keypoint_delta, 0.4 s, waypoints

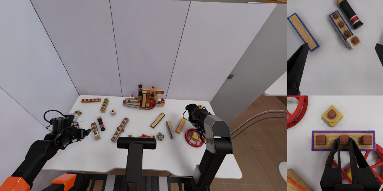R 432 734 408, 62 78 11, 19 0 -98, 13. L -331 633 334, 3 72 69, 100 1 -5, 97. Camera 808, 3 72 70, 100 -4 0

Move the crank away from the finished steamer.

R553513446521490435503490460 L500500500
